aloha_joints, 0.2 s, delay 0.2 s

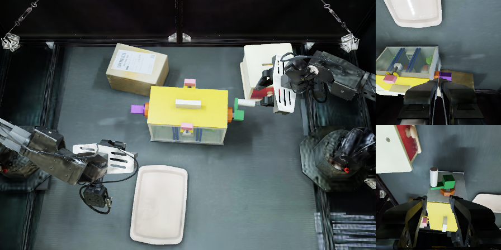R joints -34 -31 40 9 60 146, 128 -222 197, 10 36 -93, -99 5 -9, 36. L joints -25 -8 23 33 77 65, -17 138 203, 48 -23 -85, 19 97 -15, 0. Camera -308 -24 1066, 37 0 -93, 0 -100 0
[-0.443, -0.138, 0.397, 0.569, 1.343, 1.132, 0.00, -0.599, -0.545, 0.701, 0.151, 1.039, 2.541, 0.58]

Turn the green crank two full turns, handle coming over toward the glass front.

[-0.443, -0.138, 0.397, 0.569, 1.343, 1.132, 0.00, -0.607, -0.542, 0.696, 0.144, 1.039, 2.555, 0.57]
